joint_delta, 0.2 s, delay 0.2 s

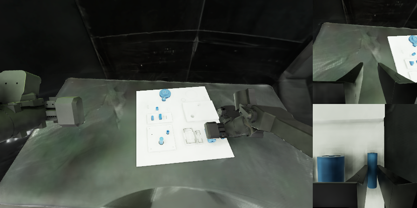R joints -4 109 71 -38 -2 -9, 394 -273 23, 26 2 -97, 9 -100 0, 11. L joints 1 70 73 -45 1 -1, 352 253 267, 75 0 -66, 2 -100 2, 21. Camera 153 -3 551, 59 2 -81, 2 -100 -1

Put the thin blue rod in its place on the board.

R501487528457502500496 L500500500500500500501
